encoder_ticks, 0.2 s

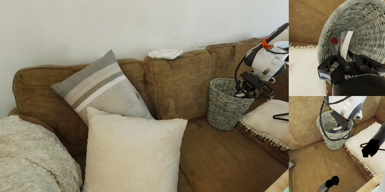R joints -39 47 7 -109 32 158 16, 545 -310 224, 25 19 -95, 95 13 27, 39. Camera 60 699 842, 70 -44 -56, -51 -86 3
1601,2580,2132,806,2416,3850,2229,39

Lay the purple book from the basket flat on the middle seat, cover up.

1597,2557,2138,767,2418,3867,2210,0
